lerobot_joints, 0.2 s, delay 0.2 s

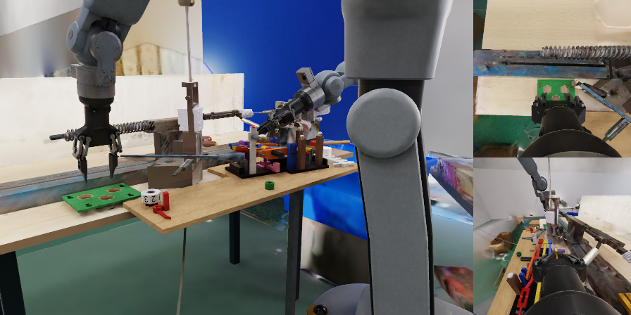R joints -64 33 -14 114 32 -3 -7, 351 -43 114, 50 74 -45, 83 -56 -1, 7. L joints 135 62 -42 -68 -126 25 15, 571 356 61, 16 -6 -98, -38 -93 0, 57. Camera -71 926 307, 44 -86 -25, -89 -45 0
{"right_j1.pos": -63.9, "right_j2.pos": 32.7, "right_j3.pos": -14.3, "right_j4.pos": 114.2, "right_j5.pos": 32.1, "right_j6.pos": -3.5, "right_j7.pos": -7.4, "right_grip.pos": 7, "left_j1.pos": 135.2, "left_j2.pos": 61.8, "left_j3.pos": -41.9, "left_j4.pos": -68.4, "left_j5.pos": -126.0, "left_j6.pos": 25.2, "left_j7.pos": 14.6, "left_grip.pos": 55}

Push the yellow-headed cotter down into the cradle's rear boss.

{"right_j1.pos": -63.9, "right_j2.pos": 33.4, "right_j3.pos": -14.9, "right_j4.pos": 113.0, "right_j5.pos": 31.4, "right_j6.pos": -2.8, "right_j7.pos": -7.4, "right_grip.pos": 0, "left_j1.pos": 135.2, "left_j2.pos": 61.8, "left_j3.pos": -41.9, "left_j4.pos": -68.4, "left_j5.pos": -126.0, "left_j6.pos": 25.2, "left_j7.pos": 14.6, "left_grip.pos": 56}
